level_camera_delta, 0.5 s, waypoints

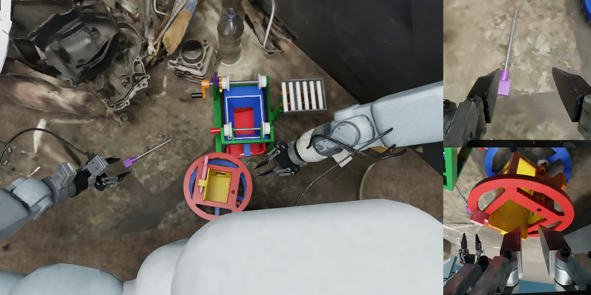R 103 971 149, -63 74 -21, 49 17 -85, 19. L -302 1077 180, 53 75 39, 63 -4 -78, 52. Camera 1194, 0 98 22, 100 0 0

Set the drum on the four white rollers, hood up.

R524541451486536517499 L449567508508518495501
